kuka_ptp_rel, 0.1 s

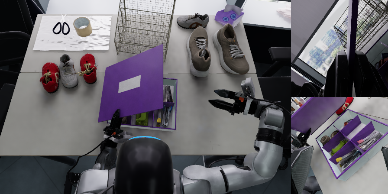R joints -49 -91 25 30 76 45 83, 286 -240 230, 42 87 -27, 69 -49 -53, 77. L joints 16 21 -20 -37 47 2 16, 254 101 144, 94 -22 24, 6 -60 -79, 4. Camera -2 7 851, 41 -1 -91, 1 -100 1

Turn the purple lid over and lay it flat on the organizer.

R: GRIP(78.0)
L: PTP_REL {A1 0.23, A2 0.34, A3 -1.13, A4 -1.47, A5 3.94, A6 2.00, A7 -2.97}
L: GRIP(0.0)
